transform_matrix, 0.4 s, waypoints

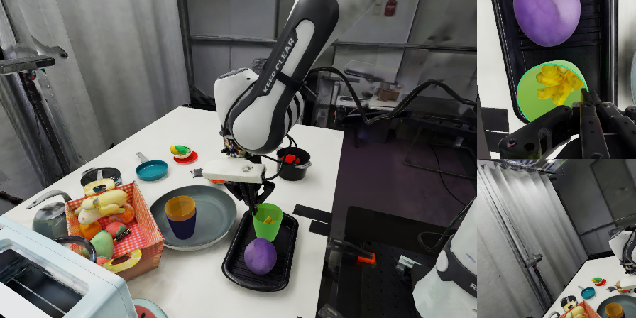R 420 -99 87, -17 1 -99, 99 -1 -17, 3. Camera 250 404 563, 33 -79 -52, -92 -39 0
matrix: 0.008 0.985 -0.172 0.420 1.000 -0.006 0.014 -0.099 0.013 -0.172 -0.985 0.087; gripper: 0.003

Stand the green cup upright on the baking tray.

matrix: 0.009 0.986 -0.164 0.418 1.000 -0.008 0.004 -0.099 0.003 -0.164 -0.986 0.086; gripper: 0.000
